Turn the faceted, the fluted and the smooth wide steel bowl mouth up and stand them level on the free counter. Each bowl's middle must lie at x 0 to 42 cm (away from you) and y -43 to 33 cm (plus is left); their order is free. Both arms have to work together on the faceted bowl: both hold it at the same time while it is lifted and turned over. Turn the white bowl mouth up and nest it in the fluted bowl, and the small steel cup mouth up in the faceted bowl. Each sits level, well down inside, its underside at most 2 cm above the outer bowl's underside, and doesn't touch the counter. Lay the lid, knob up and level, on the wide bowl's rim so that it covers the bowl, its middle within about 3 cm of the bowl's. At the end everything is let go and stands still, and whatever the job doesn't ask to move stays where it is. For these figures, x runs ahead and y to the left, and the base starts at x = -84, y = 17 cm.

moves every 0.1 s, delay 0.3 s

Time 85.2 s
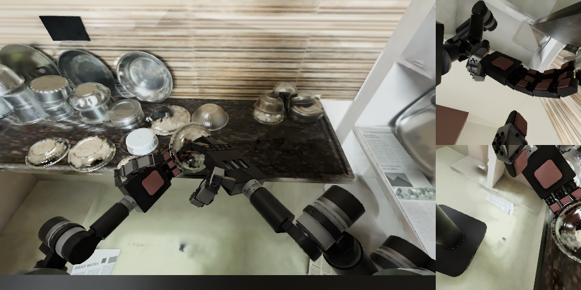C548 R485630324400507504507568573117e595646265 L467618342520425563416454471118e374652231 E500548

R509501501497504510500 L513502500508504507500
R510500502497504511500 L513502500508504507500
R509501501497503509500 L511501500506504506500
R509499501496503511500 L512501499507504506500
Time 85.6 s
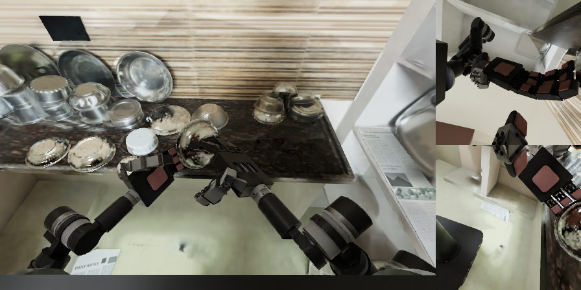C548 R488630324401494510503570571117e599649257 L472619342533421552420447471118e369651239 E500548

R510498502495504515500 L513502499508504506500
R507501501497503509500e502504476 L508501500504502503500
R507501501496502509500e500503477 L507501500504502503500
R508496502494503515500 L510503499506503505500
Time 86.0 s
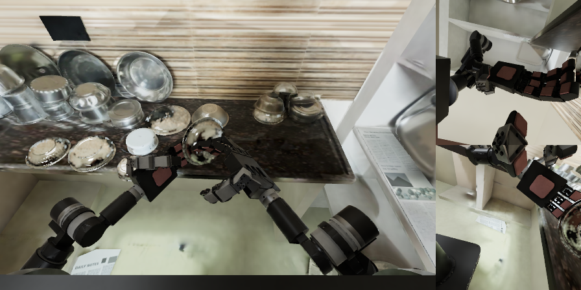C548 R492628325404476516493574567117e603652248 L477620342544420541424443470118e366650247 E500548

R510497502493503517500 L510503499507503505500
R511496501494503517500 L509502499506502505500
R510498502494503515500 L508502499505502504500
R509498502494502515500 L507502499505502503500
